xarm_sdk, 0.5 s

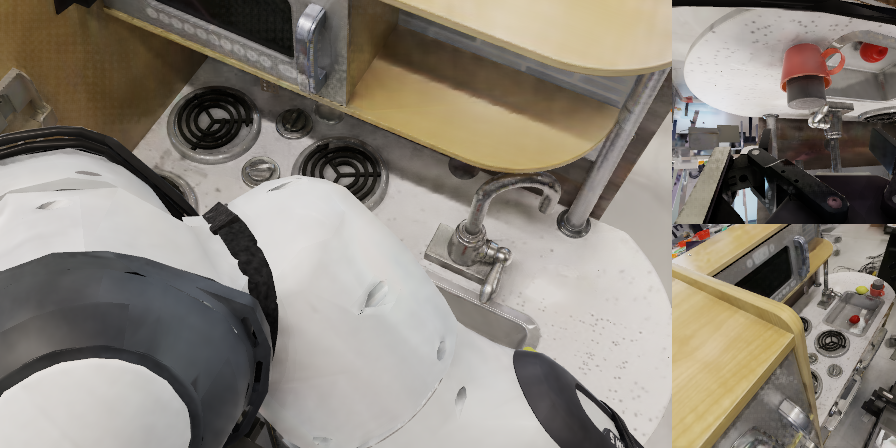R 516 -385 103, 74 34 -58, -39 92 4, 88. Camera 228 -311 906, 42 25 -87, 51 -86 0
arm.set_servo_cartesian([515.5, -384.5, 102.8, 176.0, 54.7, -160.5])
arm.set_gripper_position(850)

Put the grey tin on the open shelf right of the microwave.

arm.set_servo_cartesian([519.3, -392.7, 103.3, 180.0, 55.7, -156.7])
